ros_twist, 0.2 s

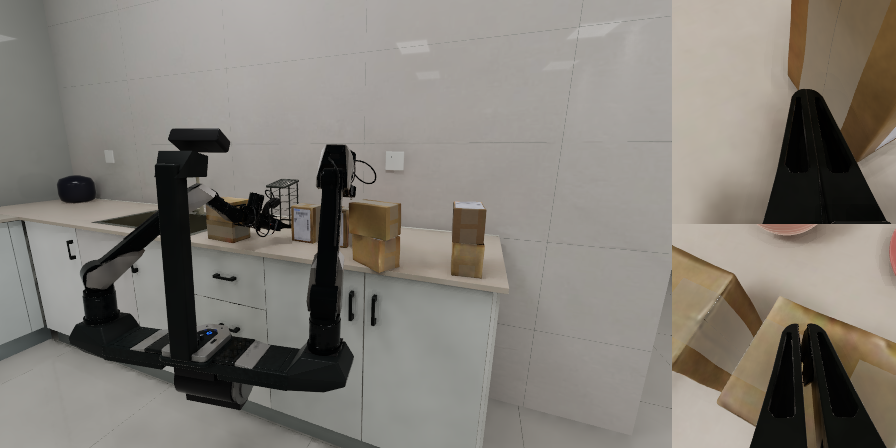R 507 -260 188, 82 31 -48, 28 -95 -14, 0. L 535 -53 53, 71 -64 -31, -67 -74 0, 0. Camera -737 -523 371, 95 20 -22, 21 -98 0

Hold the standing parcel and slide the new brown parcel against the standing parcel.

right_twist: {linear: {x: -0.022, y: -0.020, z: -0.054}, angular: {x: -0.43, y: -0.04, z: 0.15}}
right_gripper: {position: 0.000}
left_twist: {linear: {x: 0.010, y: 0.001, z: 0.002}, angular: {x: -0.03, y: -0.01, z: -0.02}}
left_gripper: {position: 0.000}
